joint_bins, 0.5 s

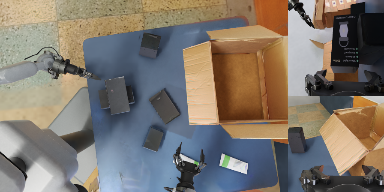R joints 41 -33 -68 117 65 -35 -34, 411 -453 346, 76 30 -58, 38 -93 1, 89. L joints 61 -42 6 -83 78 -37 -43, 388 87 111, 35 -94 1, 1 -1 -100, 89. Camera 386 -208 1438, 6 4 -100, 63 -78 1

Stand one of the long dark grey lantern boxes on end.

128 128 128 128 128 128 128 255 126 121 129 124 127 132 140 255
